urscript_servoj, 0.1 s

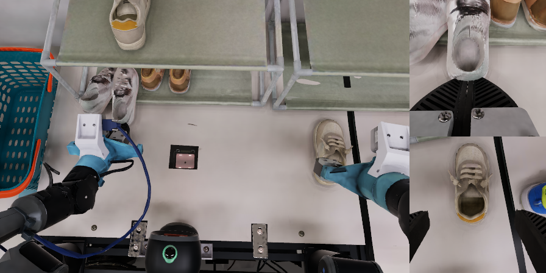R joints -6 50 -36 -1 56 5, 198 -313 278, 41 -6 -91, -15 -99 0, 96. L joints -32 86 -15 -38 -29 12, 304 192 179, 76 -10 -64, -4 -99 10, 0. Camera 88 -18 846, 29 0 -96, 3 -100 0
servoj([-0.1125, 0.8774, -0.6198, -0.0239, 0.9727, 0.0861]) # right
rq_move(2) # right
servoj([-0.5599, 1.4950, -0.2655, -0.6607, -0.5055, 0.2028]) # left
rq_move(255) # left

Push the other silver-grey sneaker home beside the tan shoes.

rq_move(1) # right
servoj([-0.5919, 1.5320, -0.2881, -0.7158, -0.5968, 0.2460]) # left
